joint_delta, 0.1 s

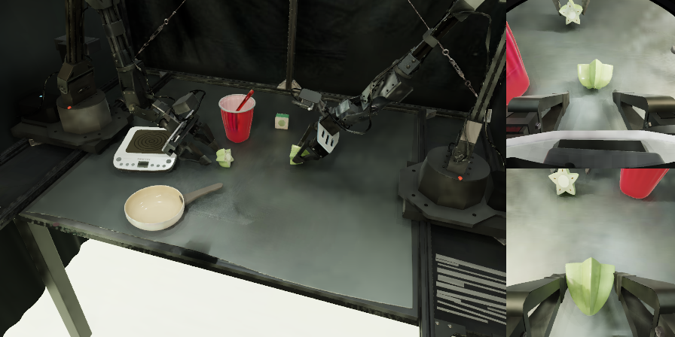R joints -12 -1 61 -34 -16 22, 36 -122 41, -1 70 -72, 100 3 1, 44. L joints -5 17 65 -6 -51 3, -8 93 18, 2 -87 -50, -100 -1 -2, 54. Camera -789 -276 617, 76 25 -60, 31 -95 0

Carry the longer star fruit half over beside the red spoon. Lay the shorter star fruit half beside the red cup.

R500500500500500500493 L498505493500496493501
